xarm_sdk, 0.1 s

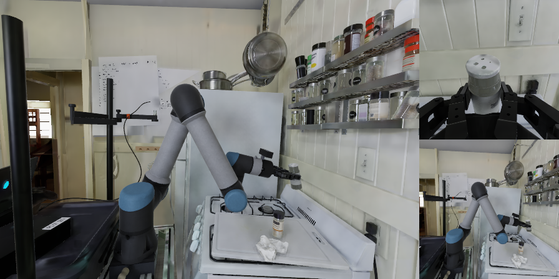R 634 -8 274, 97 -16 -19, -17 -99 -3, 40. Camera 123 -646 461, 21 98 -7, 98 -20 4
arm.set_servo_cartesian([633.6, -7.6, 274.1, -172.4, -78.7, -17.0])
arm.set_gripper_position(400)

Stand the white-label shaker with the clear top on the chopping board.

arm.set_servo_cartesian([571.8, 22.2, 159.3, -178.3, -67.8, -10.9])
arm.set_gripper_position(253)
